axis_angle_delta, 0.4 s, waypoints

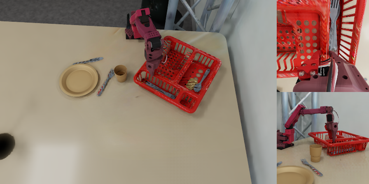R 259 77 69, 13 3 -99, 84 -54 9, 17. Camera 694 11 740, -45 0 -89, 0 100 0

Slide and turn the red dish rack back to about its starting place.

position: 0.1 -0.5 0.0; rotation: -0.11 -0.68 -0.73 0.2; gripper: 0.2
